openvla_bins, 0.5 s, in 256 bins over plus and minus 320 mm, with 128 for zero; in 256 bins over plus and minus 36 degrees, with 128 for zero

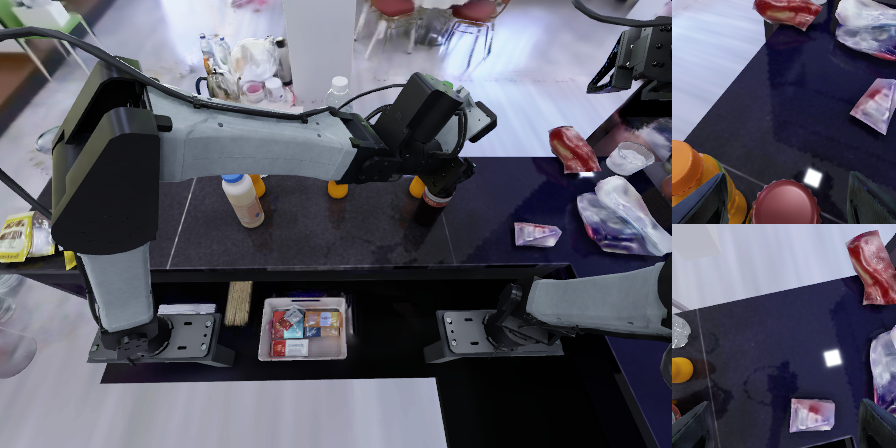R 401 -191 391, 9 -4 100, 98 17 -8, 70. L 213 -110 496, 77 -8 63, 44 77 -45, 59. Camera 554, 2 -51 -86

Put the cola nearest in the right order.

128 128 128 128 128 128 182 122 125 117 129 128 128 154
